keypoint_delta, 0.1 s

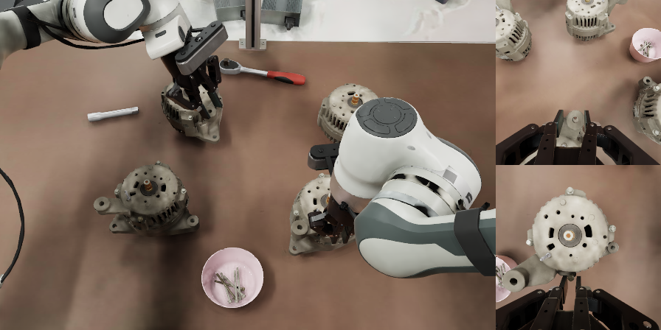R 166 777 338, 0 100 -1, 99 0 10, 16. L -81 748 617, 39 88 -27, -60 1 -80, 36. Camera 911, 0 84 54, 100 0 0

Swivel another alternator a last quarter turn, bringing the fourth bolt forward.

R499504501496500500505500501 L499506499520499529477500471
